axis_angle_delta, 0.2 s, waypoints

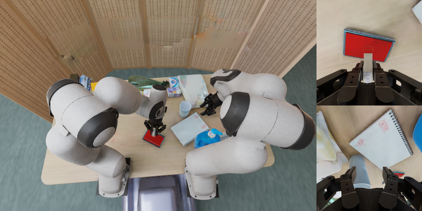R 330 -269 136, -10 53 -84, -98 7 16, 51. L 195 23 86, -39 10 -91, -24 -97 0, 15. Camera -151 -23 1102, 46 2 -89, 2 -100 -1

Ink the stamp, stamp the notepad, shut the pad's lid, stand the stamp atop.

right position: -0.1 0.1 0.2; rotation: -0.30 0.94 0.16 0.3
left position: -0.1 0.3 -0.6; rotation: -0.79 0.30 0.54 0.3; gripper: 0.0
